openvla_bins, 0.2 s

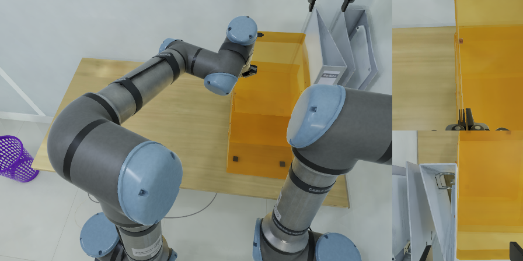R 372 -344 791, 4 51 86, -100 -5 8, 88. L 143 -191 982, 10 18 98, 99 11 -12, 5. Camera 979, -5 -51 -86

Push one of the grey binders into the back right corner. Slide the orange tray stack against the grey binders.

128 128 128 128 128 128 255 142 129 127 127 128 129 1
